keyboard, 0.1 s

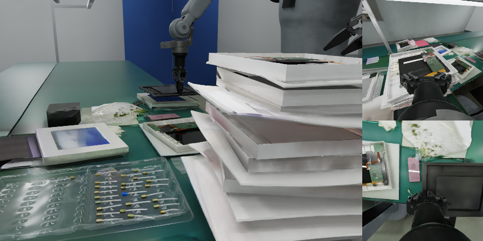R -8 296 1532, -1 100 0, -39 0 92, 19. L 298 44 662, -79 61 9, 11 -1 99, 102. Camera 396, 0 27 96, 100 0 0

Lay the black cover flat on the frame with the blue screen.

R> a3 f1 w14 x19
